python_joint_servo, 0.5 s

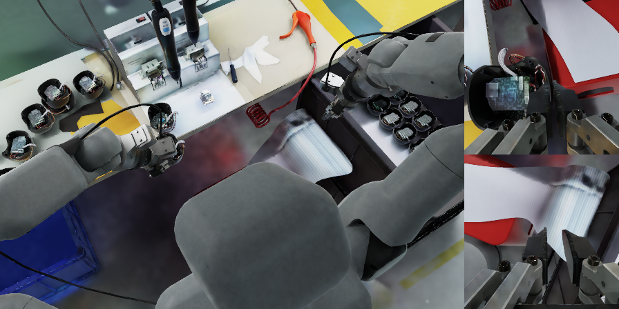R joints -66 -50 -8 113 102 -17 -26, 349 -455 94, 26 10 -96, 38 -92 1, 18. L joints -52 -56 93 -107 -65 24 28, 441 -38 85, 11 -49 -87, -97 14 -20, 4. Camera -74 93 1089, 40 -24 -88, -51 -86 0
right.servo_j([-1.159, -0.874, -0.138, 1.978, 1.788, -0.298, -0.452])
right.gripper.move(0.018)
left.servo_j([-0.899, -0.984, 1.631, -1.861, -1.131, 0.417, 0.488])
left.gripper.move(0.004)

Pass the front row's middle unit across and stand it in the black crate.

right.servo_j([-1.214, -0.905, 0.083, 1.991, 1.721, -0.344, -0.525])
left.servo_j([-0.876, -1.143, 1.590, -1.813, -1.067, 0.315, 0.569])
left.gripper.move(0.000)
